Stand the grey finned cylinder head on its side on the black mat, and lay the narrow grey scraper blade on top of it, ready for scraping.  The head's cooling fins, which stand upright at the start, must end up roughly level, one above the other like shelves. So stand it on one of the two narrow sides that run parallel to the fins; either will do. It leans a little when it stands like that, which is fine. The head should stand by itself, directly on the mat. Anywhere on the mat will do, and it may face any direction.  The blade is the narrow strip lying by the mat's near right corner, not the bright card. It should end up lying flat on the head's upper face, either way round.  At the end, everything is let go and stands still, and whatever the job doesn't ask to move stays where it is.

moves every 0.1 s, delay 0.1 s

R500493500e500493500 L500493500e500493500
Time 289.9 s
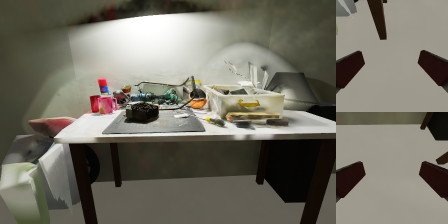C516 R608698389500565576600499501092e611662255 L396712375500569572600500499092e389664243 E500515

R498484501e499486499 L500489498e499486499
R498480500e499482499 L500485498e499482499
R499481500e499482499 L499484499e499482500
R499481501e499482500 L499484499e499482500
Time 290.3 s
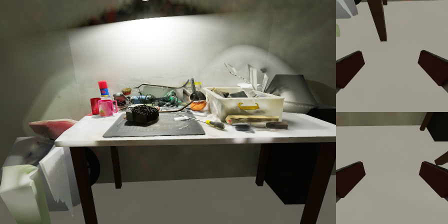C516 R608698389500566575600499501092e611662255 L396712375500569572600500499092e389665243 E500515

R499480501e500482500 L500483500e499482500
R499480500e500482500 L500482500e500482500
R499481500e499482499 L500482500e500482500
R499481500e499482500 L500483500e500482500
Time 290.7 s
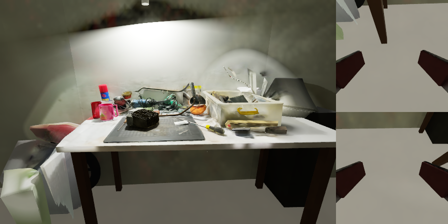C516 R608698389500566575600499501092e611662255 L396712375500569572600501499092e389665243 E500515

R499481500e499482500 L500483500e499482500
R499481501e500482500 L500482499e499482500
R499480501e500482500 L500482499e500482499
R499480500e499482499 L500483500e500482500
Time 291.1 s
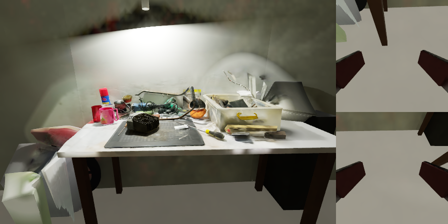C516 R608698389500566575600499501092e611662255 L396712375500569572600501499092e389665243 E500515

R499481500e499482499 L500483500e500482500
R499481500e499482499 L500482500e500482500
R499481500e499482499 L500482500e500482500
R499481500e500482500 L500483499e499482500
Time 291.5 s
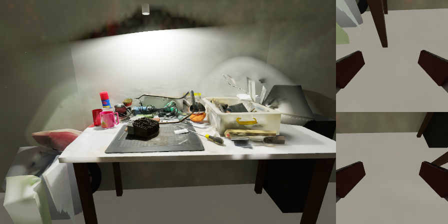C516 R608698389500566575600499501092e611662255 L396712375500569572600501499092e389665243 E500515

R499480501e500482500 L500483499e499482499
R499480501e499482500 L500483500e500482500
R499481500e499482500 L500483500e500482500
R499481500e499482499 L500482500e500482500
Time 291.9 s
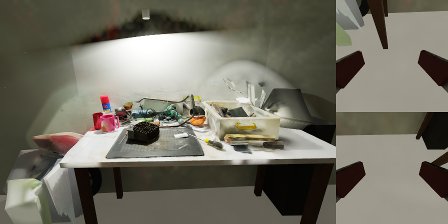C516 R608698389500566575600499501092e611662255 L396712375500569572600501499092e389665243 E500515

R499481500e499482500 L500482500e500482500
R499480501e500482500 L500483500e499482500
R499480501e500482500 L500483499e499482500
R499481500e499482499 L500482499e500481499
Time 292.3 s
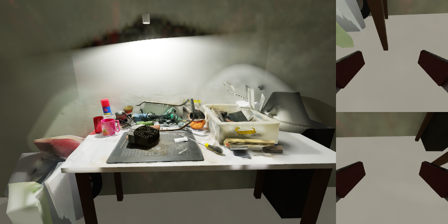C516 R608698389500566575600499501092e611662255 L396712375500569572600501499092e389665243 E500515

R499481500e499482499 L500482500e500481500
R499481500e500482500 L500482500e500482500
R499480501e500482500 L500483500e500482500
R499481501e499482500 L500483499e499482500
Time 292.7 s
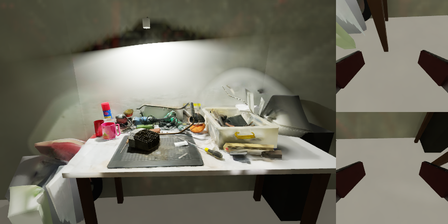C516 R608698389500566575600499501092e611662255 L396712375500569572600501499092e389665243 E500515

R499481500e499482499 L500482500e499482500
R499481500e499482499 L500483500e500482500
R499480500e499482500 L500483499e500482500
R499480500e500482500 L500482500e500482500
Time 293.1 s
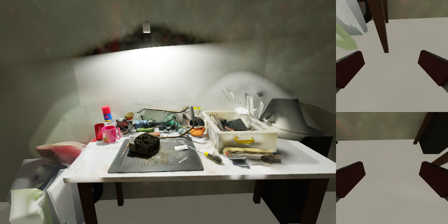C516 R608698389500566575600499501092e611662255 L396712375500569572600501499092e389665243 E500515

R499481501e500482500 L500483500e500482500
R499481501e499482500 L500483500e499482500
R499481500e499482499 L500483499e499482500
R499481500e500482499 L500482499e500482500
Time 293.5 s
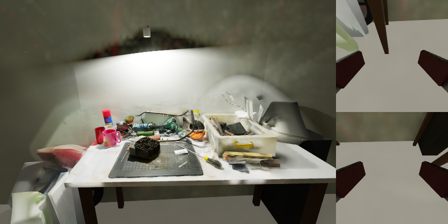C516 R608698389500566575600499501092e611662255 L396712375500569572600501499092e389665243 E500515

R499480500e500482500 L500482500e500482500
R499480500e499482500 L500483500e500482500
R499481501e499482500 L500483500e500481500
R499481501e499482500 L499482500e499481500
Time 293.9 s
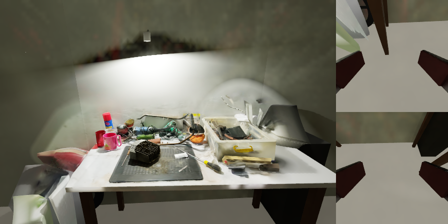C516 R608698389500566576600499501092e611662255 L397712375500569572600501499092e389665243 E500515

R499480500e499482500 L500482499e499482500
R499480500e500482499 L500483499e500482499
R499481500e500482500 L500483500e500482500
R499481501e499482500 L500482500e500482500
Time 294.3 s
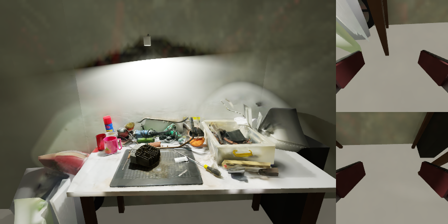C516 R608698389500566575600499501092e611662255 L397712375500569572600501499092e389665243 E500515

R499481501e499482500 L500482500e500482500
R499480500e499482499 L500483500e500482500
R499480500e500482500 L500483499e499482500
R499481500e500482500 L500483499e499482500
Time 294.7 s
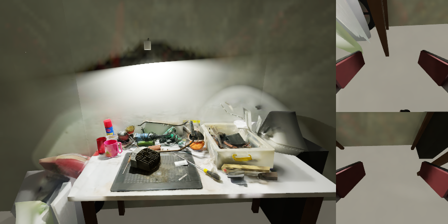C516 R608698389500566575600499501092e611662255 L397712375500569572600501499092e389665243 E500515

R499481501e499482500 L500483500e500482500
R499480501e499482500 L500482500e500482500
R499480500e499482500 L500482500e500481500
R499481500e499482499 L500483500e500481500
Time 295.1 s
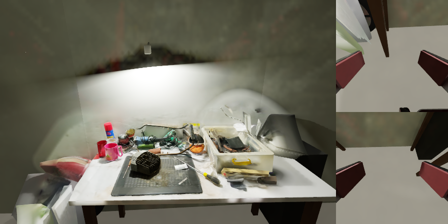C516 R608698389500566575600499501092e611662255 L397712375500569572600501499092e389665243 E500515

R499481500e500482500 L500483499e499482500
R499481501e500482500 L500482499e499482500
R499481501e499482500 L500482500e500482500
R499480500e499482500 L500483500e500482500
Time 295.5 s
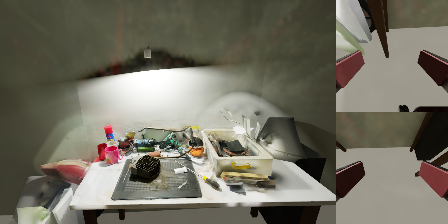C516 R608698389500566575600499501092e611662255 L397712375500569572600501499092e389665243 E500515

R499486500e500488499 L500489500e500488500
R499494500e500495500 L500495500e500495500
R499498500e499498500 L499500499e499498500
R500498501e499498500 Le499498499
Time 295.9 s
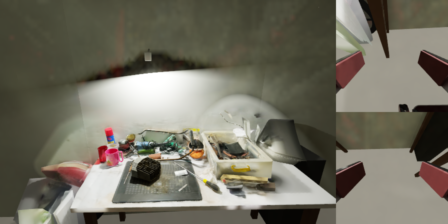C516 R607697389500565576600499501092e611662255 L397713375500569572600501499092e389665243 E502518

R499498501e499498500 Le500498500
R499498501e499498499 Le500498500
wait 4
E590634
E590634
E548592
E510528
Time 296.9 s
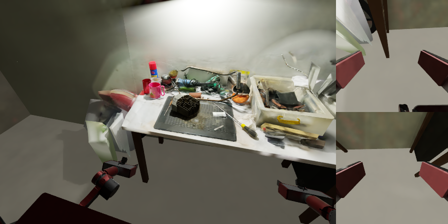C540 R645692349521566572596499473092e611657219 L439707394520569569596501471092e395659270 E516537

hold
hold
L499493502499503502467
L499486504498507503467
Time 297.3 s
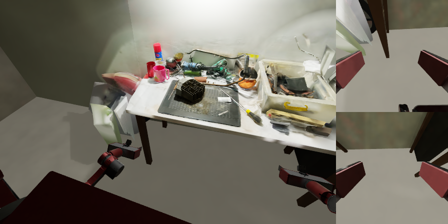C543 R647691346523566572596499471092e611656217 L442706395522570568595501469081e394658273 E518542

L496474509497513507489
L494465512495517510500
L492452517494522512500
L491445519493526514500
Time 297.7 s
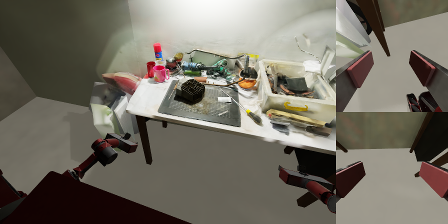C543 R647691346523566572596499471092e611656217 L440695398527577558586509449061e380651290 E518542

L489440522492528515500
L489438522492528516500
L489437523492528515500
L489438524492528515500
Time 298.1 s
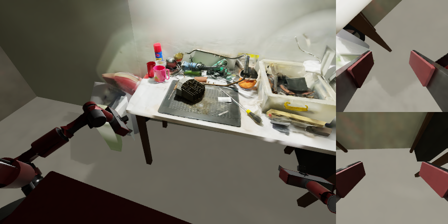C543 R647691346523566572596499471092e611656217 L437671406529589536553516417060e365628324 E518542

L490438526493528515500
L492438527492528515500
L493440527492527514500
L495441527493527514500
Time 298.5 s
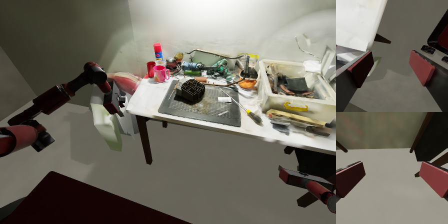C543 R647691346523566572596499471092e611656217 L432647416517598514509513401060e371600349 E518542

L497450524494522512500
L498458520495518510500
L499472513496513507500
L500481509498508504500
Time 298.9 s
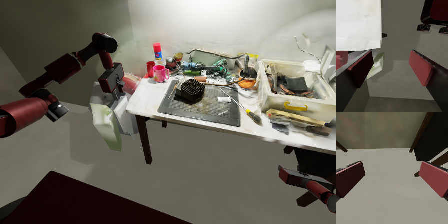C543 R647691346523566572596499471092e611656217 L430629425502600502476503403060e386579362 E518542

L500490504499504502500
L500496501e505501501
Le503504500
hold
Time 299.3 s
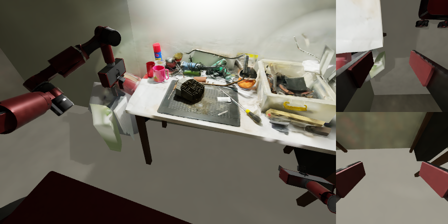C543 R647691346523566572596499471092e611656217 L431625427500600501471501404060e390574363 E518542

hold
B505500495
B510499490
B514499485
B518499484
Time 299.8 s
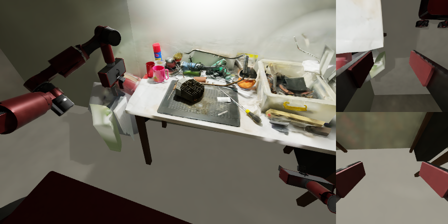C543 R647691346523566572596499471092e611656217 L431625427500600501471501404060e391575364 E518542

B519499481
B519498480
B519498480
B519498480
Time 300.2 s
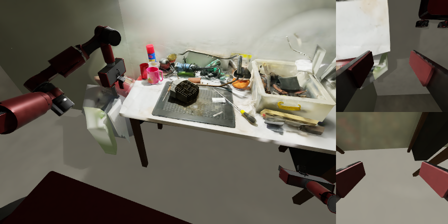C543 R647691346523566572596499471092e611656217 L431625427500600501471501404060e391575363 E518542

B519498480
B520498480
B520498480
B520498480
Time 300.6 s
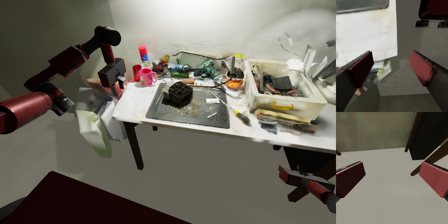C543 R647691346523566572596499471092e611656217 L431625427500600501471501404060e391575363 E518542

B519498480
B519498480
B519498481
B519498481
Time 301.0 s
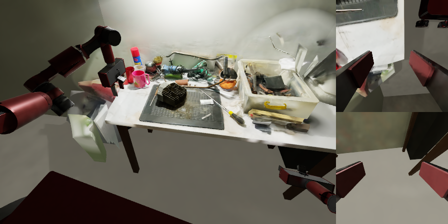C543 R647691346523566572596499471092e611656217 L431625427500600501471501404060e391575363 E518542

B520498480
B520498480
B520498480
B519498480
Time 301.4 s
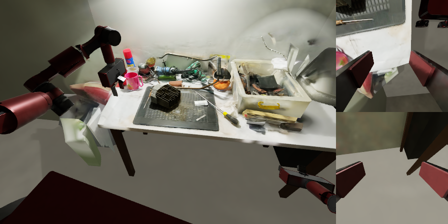C543 R647691346523566572596499471092e611656217 L431625427500600501471501404060e391575363 E518542

B519498480
B519498480
B519498480
B519498480
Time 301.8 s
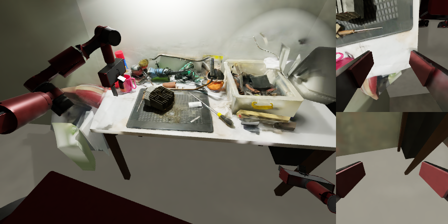C543 R647691346523566572596499471092e611656217 L431625427500600501471501404060e391575363 E518542

B520498480
B520498480
B520498480
B520498481
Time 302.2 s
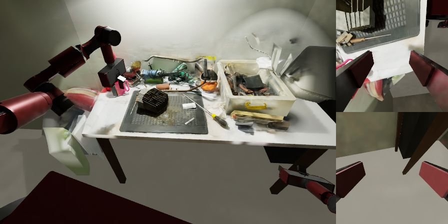C543 R647691346523566572596499471092e611656217 L431625427500600501471501404060e391575363 E518542

B519498480
B519498480
B519498480
B519498480
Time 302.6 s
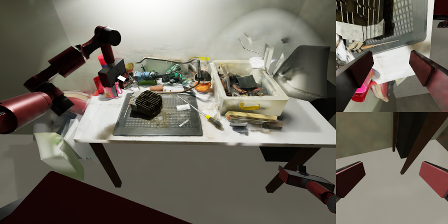C543 R647691346523566572596499471092e611656217 L431625427500600501471501404060e391575363 E518542

B519498480
B520498480
B520498480
B520498481
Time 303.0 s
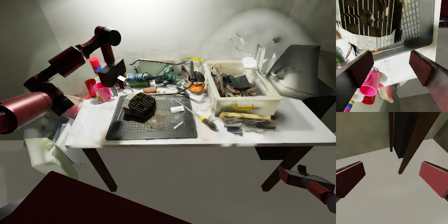C543 R647691346523566572596499471092e611656217 L431625427500600501471501404060e391575363 E518542

B520499480
B519499481
B519499480
B519498480
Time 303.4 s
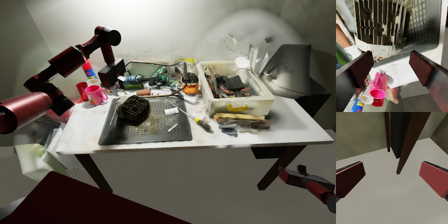C543 R647691346523566572596499471092e611656217 L431625427500600501471501404060e391575363 E518542

B519498480
B520498480
B520498480
B520498480
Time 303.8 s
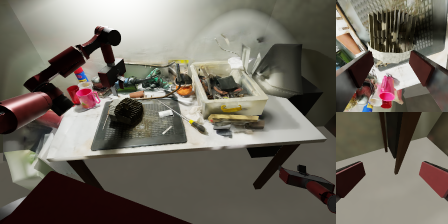C543 R647691346523566572596499471092e611656217 L431625427500600501471501404060e391575363 E518542

B520498480
B519499480
B519499480
B519499480
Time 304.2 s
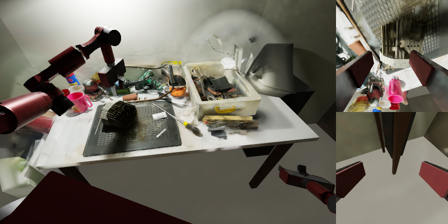C543 R647691346523566572596499471092e611656217 L431625427500600501471501404060e391575363 E518542

B515499486
B510499491
B505499495
hold
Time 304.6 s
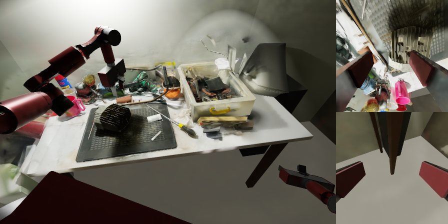C543 R647691346523566572596499471092e611656217 L431625427500600501471501404060e391575363 E518542

hold
hold
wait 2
L497505498
L493511496
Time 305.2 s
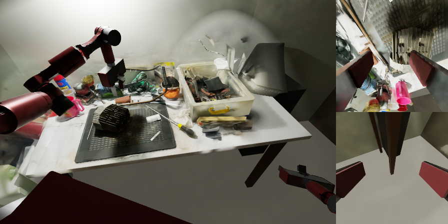C543 R647691346523566572596499471092e611656217 L431626427500600501471500404060e390575363 E518542

L487521493500499500500
L482529490
L481533489500499500500e481530488
L483534490e483529487
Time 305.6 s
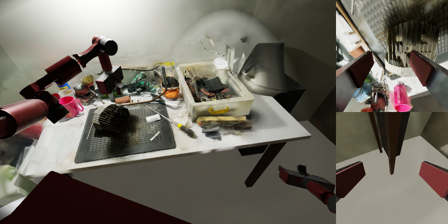C543 R647691346523566572596499471092e611656217 L425635424500600501471501404060e384582361 E518542

L490527494
L496518498
L499508499
L500502499
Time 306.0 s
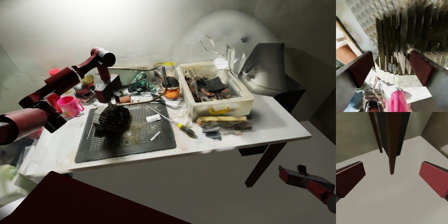C543 R647691346523566572596499471092e611656217 L422645421500600500472500404060e380590357 E518542

hold
hold
L500504501500499500500
L500509501
L500511501
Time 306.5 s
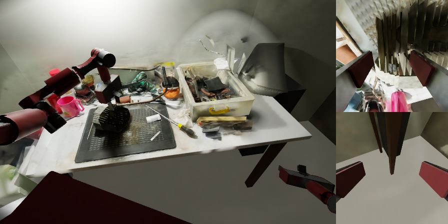C543 R647691346523566572596499471092e611656217 L422646422500600501472501404060e380590357 E518542

L500511500
L500515500
L500520499
L500519499
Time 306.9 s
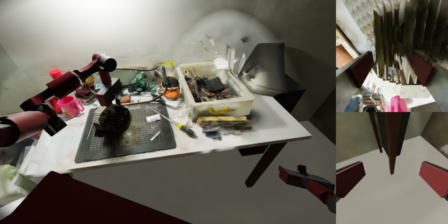C543 R647691346523566572596499471092e611656217 L421652422500600501473501404060e380593356 E518542

L500517499
L501509500500499500460
L500502500500499500460
L500500500500500500460
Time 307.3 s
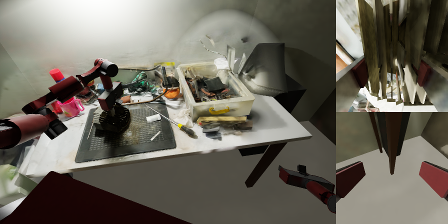C543 R647691346523566572596499471092e611656217 L422657422500600501473501404054e381595356 E518542

L500500500500500500460
L500500500500500500460
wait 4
L500492500
L500484500
L500476499507501498490
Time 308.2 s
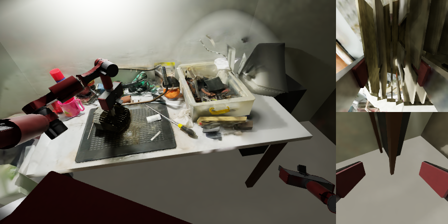C543 R647691346523566572596499471092e611656217 L422656421500600500473500404054e379596355 E518542

L501469500515502497490
L499472498522502496490
L499474497526502495490
L497478495527502495490
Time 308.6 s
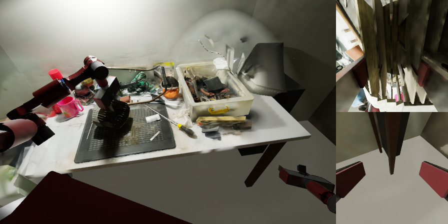C543 R647691346523566572596499471092e611656217 L423645421506597525472525407054e367599349 E518542

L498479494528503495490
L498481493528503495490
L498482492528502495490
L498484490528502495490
